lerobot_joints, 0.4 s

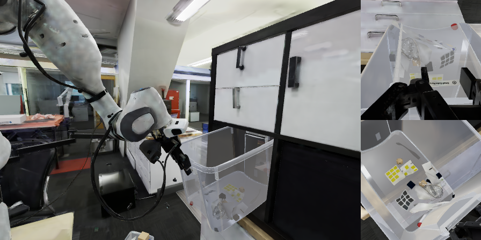R joints 3 -6 0 -152 -12 175 15, 539 36 237, 48 -1 -88, 2 100 0, 44. Camera 235 -459 521, 48 86 -15, 87 -49 2
{"j1.pos": 2.9, "j2.pos": -6.1, "j3.pos": -0.5, "j4.pos": -151.5, "j5.pos": -12.0, "j6.pos": 174.8, "j7.pos": 15.4, "grip.pos": 50}

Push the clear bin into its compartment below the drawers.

{"j1.pos": 4.5, "j2.pos": -3.1, "j3.pos": -1.9, "j4.pos": -141.4, "j5.pos": -6.6, "j6.pos": 168.0, "j7.pos": 9.7, "grip.pos": 49}
